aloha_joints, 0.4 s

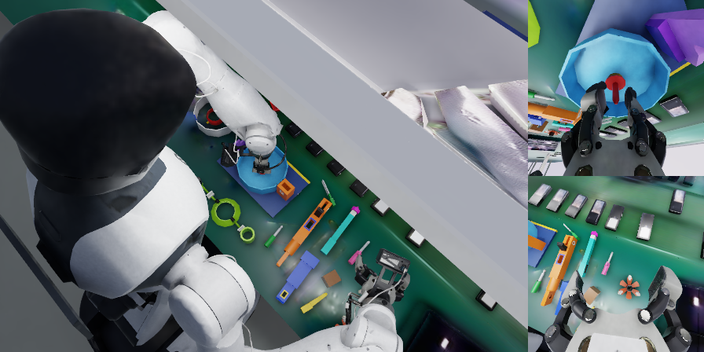R joints -106 -63 137 -113 -33 -44 65, 350 -460 164, 75 28 -60, 34 -94 0, 120. L joints -24 -99 52 -85 132 -14 36, 356 -3 59, 1 1 -100, 76 65 1, 30. Camera 54 -318 1131, 24 25 -94, 71 -70 0
[-0.426, -1.729, 0.904, -1.488, 2.306, -0.236, 0.626, 0.25, -1.843, -1.102, 2.396, -1.971, -0.575, -0.761, 1.141, 1.00]

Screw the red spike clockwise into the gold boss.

[-0.332, -1.632, 0.776, -1.480, 1.921, -0.664, 0.456, 0.25, -1.843, -1.102, 2.396, -1.971, -0.575, -0.761, 1.141, 1.00]
